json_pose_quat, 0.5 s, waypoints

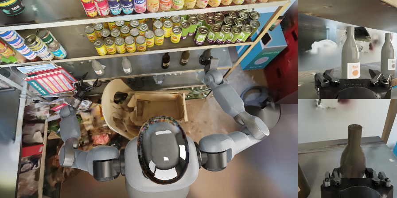R 653 -409 -224, 82 -15 -55, -18 -98 0, 57. L 586 379 -234, 82 -57 7, -58 -82 0, 87. Camera -9 31 951, 31 -1 -95, -9 -100 -2
{"right": {"position": [0.653, -0.409, -0.224], "rotation": [0.043, 0.878, -0.080, 0.470], "gripper": 0.057}, "left": {"position": [0.586, 0.379, -0.234], "rotation": [0.221, 0.651, -0.206, 0.696], "gripper": 0.087}}

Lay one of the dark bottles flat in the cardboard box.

{"right": {"position": [0.619, -0.363, -0.189], "rotation": [-0.012, 0.896, -0.157, 0.414], "gripper": 0.016}, "left": {"rotation": [0.222, 0.651, -0.206, 0.696], "gripper": 0.086}}
